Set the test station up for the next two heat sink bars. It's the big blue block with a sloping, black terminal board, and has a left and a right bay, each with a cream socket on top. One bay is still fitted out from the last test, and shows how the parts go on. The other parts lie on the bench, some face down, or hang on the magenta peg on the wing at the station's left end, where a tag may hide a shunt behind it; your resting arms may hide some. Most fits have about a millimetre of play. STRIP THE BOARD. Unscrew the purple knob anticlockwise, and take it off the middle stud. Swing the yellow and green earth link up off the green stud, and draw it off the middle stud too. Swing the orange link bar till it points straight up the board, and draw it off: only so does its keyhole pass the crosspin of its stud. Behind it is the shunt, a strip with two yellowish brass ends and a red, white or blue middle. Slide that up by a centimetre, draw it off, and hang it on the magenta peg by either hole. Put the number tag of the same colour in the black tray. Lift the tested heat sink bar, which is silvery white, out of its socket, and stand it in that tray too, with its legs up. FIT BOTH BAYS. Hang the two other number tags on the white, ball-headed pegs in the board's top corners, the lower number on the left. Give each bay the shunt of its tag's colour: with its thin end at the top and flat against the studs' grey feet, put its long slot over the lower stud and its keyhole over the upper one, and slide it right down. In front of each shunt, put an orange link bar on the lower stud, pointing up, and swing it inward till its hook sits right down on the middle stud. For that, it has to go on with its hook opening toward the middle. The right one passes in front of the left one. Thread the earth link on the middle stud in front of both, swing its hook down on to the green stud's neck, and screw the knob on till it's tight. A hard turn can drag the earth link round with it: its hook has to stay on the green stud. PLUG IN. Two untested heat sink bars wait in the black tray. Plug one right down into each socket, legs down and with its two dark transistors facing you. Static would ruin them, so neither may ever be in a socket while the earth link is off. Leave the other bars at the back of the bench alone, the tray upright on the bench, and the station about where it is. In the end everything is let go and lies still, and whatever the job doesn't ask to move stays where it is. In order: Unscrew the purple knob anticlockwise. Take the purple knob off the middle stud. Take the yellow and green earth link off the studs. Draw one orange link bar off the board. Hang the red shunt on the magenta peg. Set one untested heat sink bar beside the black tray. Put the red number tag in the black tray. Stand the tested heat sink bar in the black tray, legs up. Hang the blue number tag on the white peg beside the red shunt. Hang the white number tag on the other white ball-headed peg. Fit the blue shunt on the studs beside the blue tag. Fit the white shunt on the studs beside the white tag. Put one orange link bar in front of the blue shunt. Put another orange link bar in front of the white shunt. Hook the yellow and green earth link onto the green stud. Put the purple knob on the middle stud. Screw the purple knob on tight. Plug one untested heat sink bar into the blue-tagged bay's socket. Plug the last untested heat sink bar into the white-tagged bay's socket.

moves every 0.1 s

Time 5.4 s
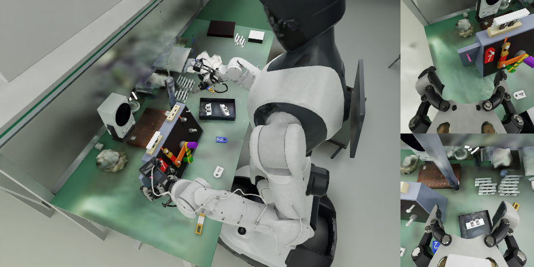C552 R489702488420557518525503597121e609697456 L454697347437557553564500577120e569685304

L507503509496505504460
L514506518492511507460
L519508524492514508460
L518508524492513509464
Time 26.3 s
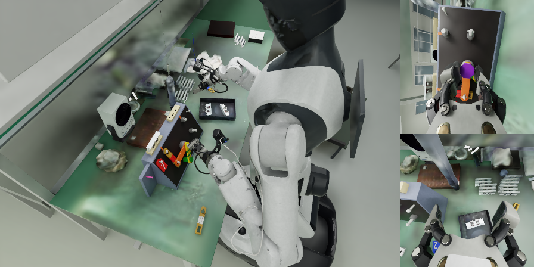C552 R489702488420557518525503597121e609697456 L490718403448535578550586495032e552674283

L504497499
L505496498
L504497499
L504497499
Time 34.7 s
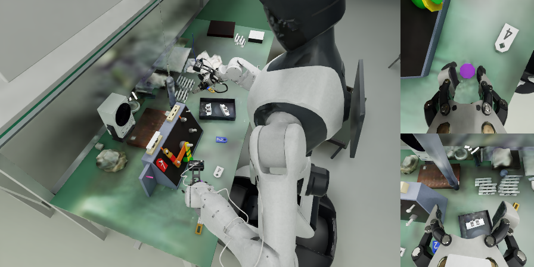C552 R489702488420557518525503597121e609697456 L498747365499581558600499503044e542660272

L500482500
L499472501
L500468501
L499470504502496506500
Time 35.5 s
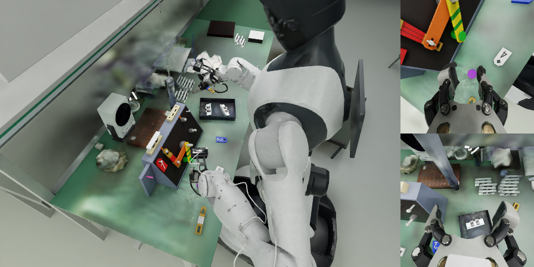C552 R489702488420557518525503597121e609697456 L495727371473576560596518521044e550656269

L499487533503488509500
L497490536502487509500
L497492536502487508500
L500495525502493504500
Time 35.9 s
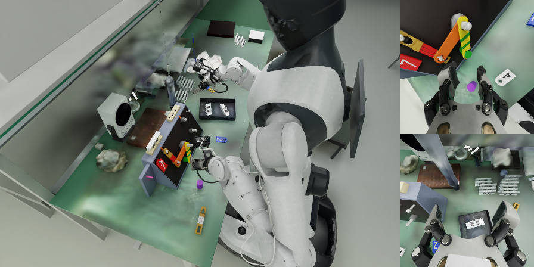C552 R489702488420557518525503597121e609697456 L493724383454570554588529537044e557669279

L500498521501494504500
L496500518499492505500
L500500521501493503500
L498499514501495503500
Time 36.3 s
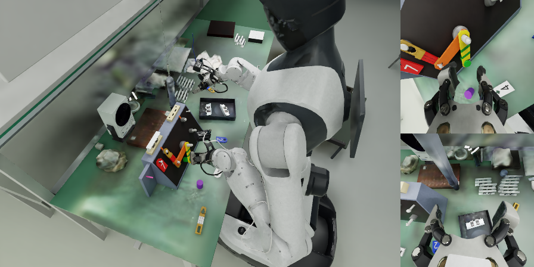C552 R489702488420557518525503597121e609697456 L492724390444567549582536545044e560677287

L499500511500495503500
L498501510499495503500e508512518
L500501510500496502500
L500501508500496501500
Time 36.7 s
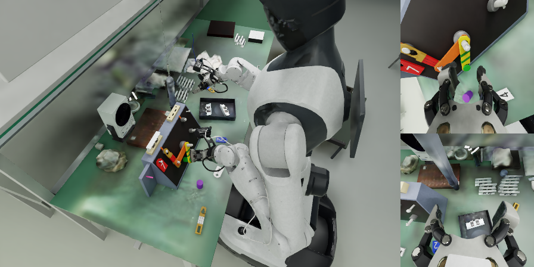C552 R489702488420557518525503597121e609697456 L491725393438565544577540550044e563681293

L499501507499497501500
L499500508500497502500
L499500507500496502500
L500501506
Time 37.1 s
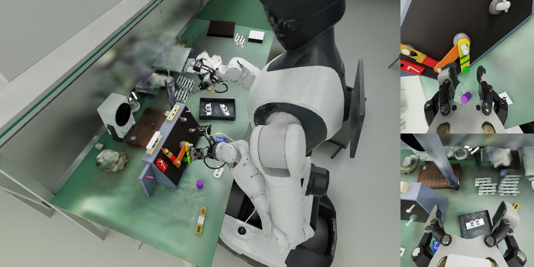C552 R489702488420557518525503597121e609697456 L491725395435564540574542553044e564683297

L500500504
L499499502
hold
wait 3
L497501502501499505500
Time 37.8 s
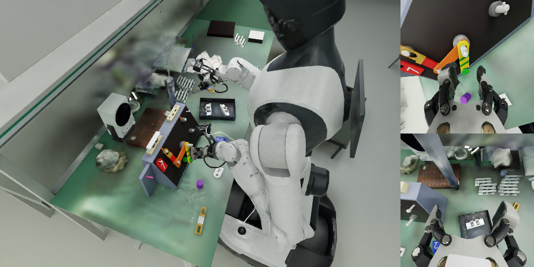C552 R489702488420557518525503597121e609697456 L490725396433563540573543554044e564683298

L494502503502498509500
L495505503502499510500
L495506503502499510500
L495507503502498510500
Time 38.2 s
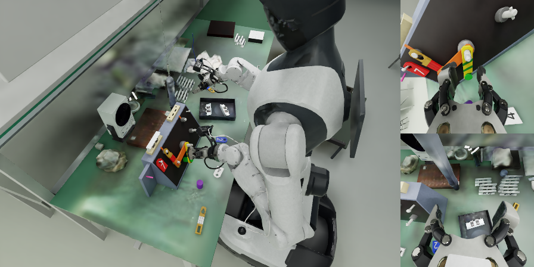C552 R489702488420557518525503597121e609697456 L487725397423550540564552557044e564684299

L495506503502498510500
L495505503502499507500
L496505502501500505500
L495503502501499504500
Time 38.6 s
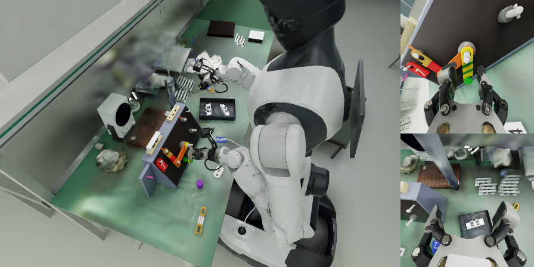C552 R489702488420557518525503597121e609697456 L485727398418541540557556560044e564685301

L496503502501499504500
L495502502501500505500
L495503502501500505500
L497502501
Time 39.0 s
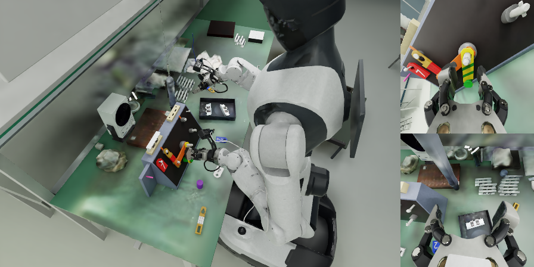C552 R489702488420557518525503597121e609697456 L483728399415535540553559561044e564685302

L499501501500500500460
L500499501500500500460
L500499500500500500471
L500499500500500500476
